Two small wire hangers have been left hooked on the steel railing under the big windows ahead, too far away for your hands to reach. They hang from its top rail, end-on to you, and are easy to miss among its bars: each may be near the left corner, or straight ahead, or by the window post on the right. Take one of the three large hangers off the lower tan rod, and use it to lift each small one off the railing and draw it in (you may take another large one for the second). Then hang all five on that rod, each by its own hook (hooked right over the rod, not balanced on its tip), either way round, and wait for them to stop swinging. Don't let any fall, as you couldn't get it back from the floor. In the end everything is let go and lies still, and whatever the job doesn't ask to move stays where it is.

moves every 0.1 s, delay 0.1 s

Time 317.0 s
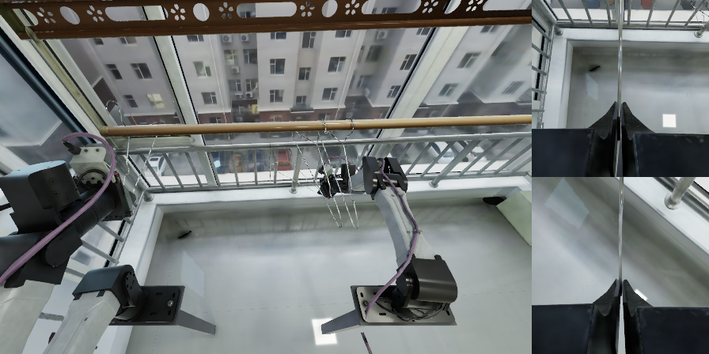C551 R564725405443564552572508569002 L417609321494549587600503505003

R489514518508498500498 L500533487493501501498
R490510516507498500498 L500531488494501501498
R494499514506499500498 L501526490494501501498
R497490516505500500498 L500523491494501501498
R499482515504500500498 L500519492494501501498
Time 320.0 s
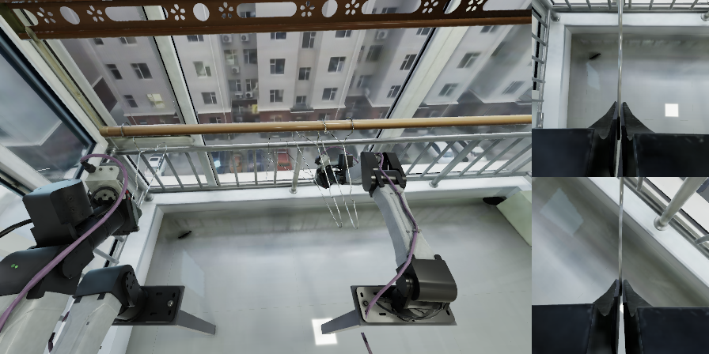C551 R560714413442561554570503572002 L417620317495554584600504504003

R500499503
hold
hold
hold
hold
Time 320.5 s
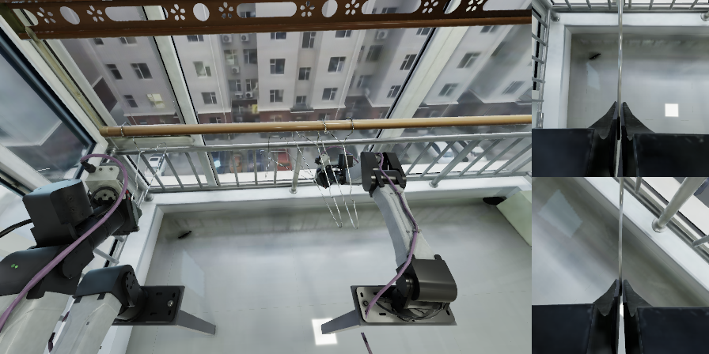C551 R560714413442560555570502572002 L417620317495554584600504504003

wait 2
R500500499 L500499501500500500508
R500499498
R500495496499500500498 L500499500500500500537
R500491493498500501498 L500499500500500500537
R500484490497500501498 L500501498499500500524
R501475493498501500498 L501502496498500500500
R501467498502501500498 L503503485495501499500
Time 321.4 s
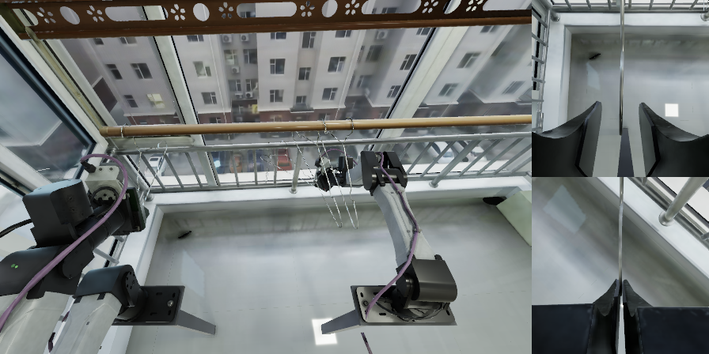C551 R560715408442562552570505572002 L417620317495554584600504504039

R502465502505501500498 L505503474493502499500
R502471497508501500498 L509494464494505499500
R503479490508501500498 L511486458495507499500
R503488481507501500498 L514483462497510500500
R503492479507501500498 L517485467498512500500
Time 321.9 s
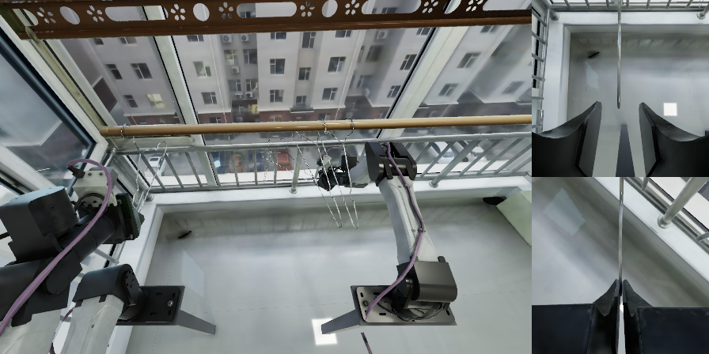C551 R560707403442560555570502572002 L418615310496553585600503503039

R504492479507501500498 L518492475498512500500
R504490481509501501498 L515496481498510501500
R505488481510501501498 L512499485498508500500
R505488478511500502498 L509499488498505500500
R505490474510500503498 L501496491497499497500
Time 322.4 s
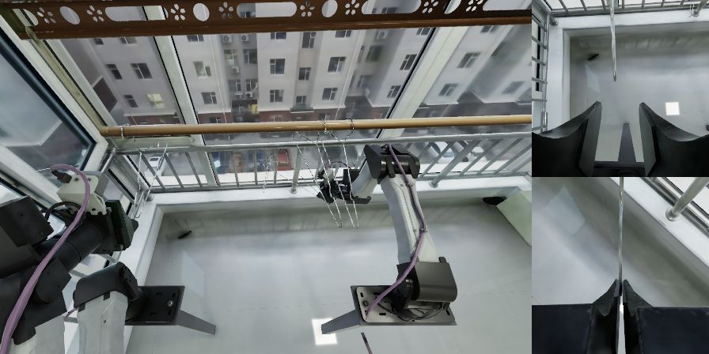C551 R559711387442558556569500572002 L420610304498552585600505499039

R507491471510500503498 L496493494496496494500
R508493465508498503498 L503491500495502492500
R508495458505496503498 L516491506494511491500
R510490452502494503498 L533492512496522491500
R512483449499492503498 L530489516498519493500
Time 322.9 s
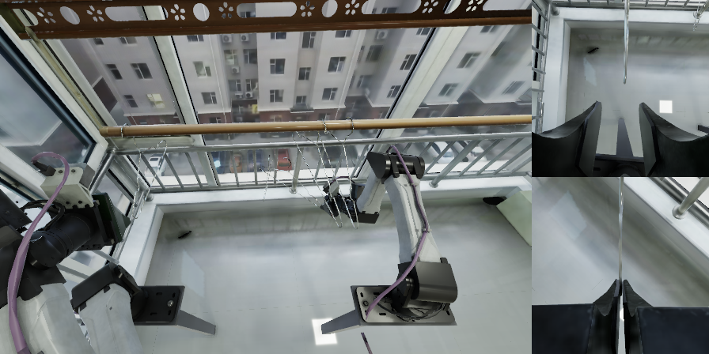C551 R561711372439555558569500573002 L419607305502555583600500498039

R516468456500493504498 L519491523498509494500
R519454467501494504498 L517493531498505495500
R520447474502495505498 L525501539499504496500
R519448471500496506498 L527509545500502497500
R515455471499497506498 L531523548500499498500
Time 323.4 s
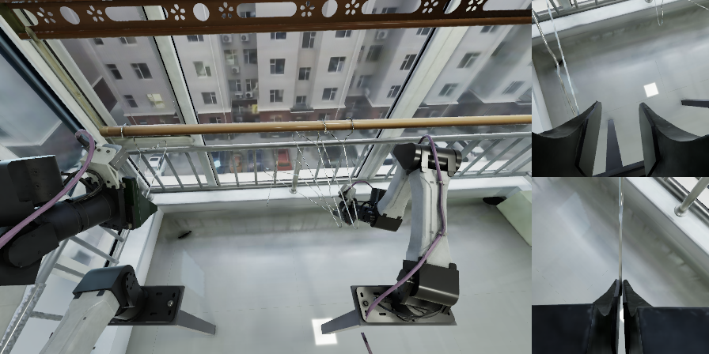C551 R570696360436552557566498575002 L433605314529557577595493469039

R512460471497497505498 L533531548499497499500
R506474476496498505498 L537534546501495500500
R501484481496498505498 L539533544502495500500
R496496481494499506498 L539532542504493500500
R493502478492499506498 L539531541506492499500
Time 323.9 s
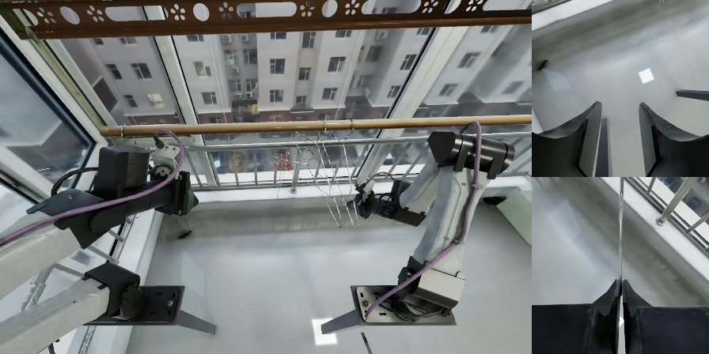C551 R578681359437548561566492575002 L452623329534565568592491462039

R492503480492499506498 L541533538507492499500
R493502482493499506498 L542533537508491499500
R494501483494499505498 L543535536508491499500
R494501484494499505498 L543535536509490499500
R495501486494499505498 L545533538511490498500
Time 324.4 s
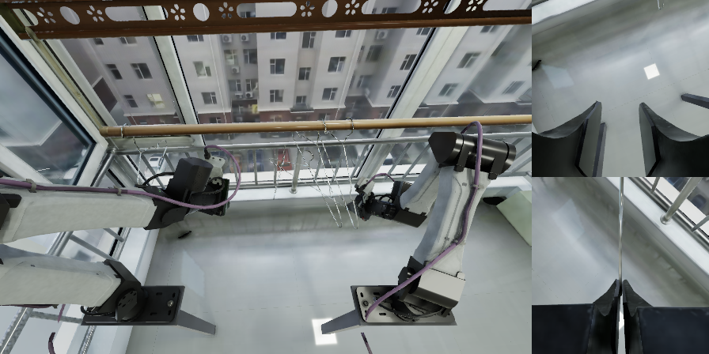C551 R577681356436549559566496575002 L468645337528569567593496464039

R496501490496499504498 L549530541513490497500
R497501493497500502498 L547533539514491496505
R498501496 L545537536514491496505
L542541532514491497500
L541543530514491497500
